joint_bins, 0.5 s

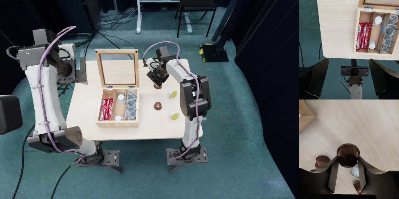R joints 15 111 89 -45 -14 -33, 411 -99 96, 29 33 -90, 77 -64 1, 41. L joints 12 85 111 -88 4 9, 269 279 316, 47 2 -88, 3 -100 0, 87. Camera -143 -31 866, 50 -1 -87, -3 -100 0

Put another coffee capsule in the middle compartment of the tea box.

159 123 126 130 120 126 101 128 128 128 128 128 128 255
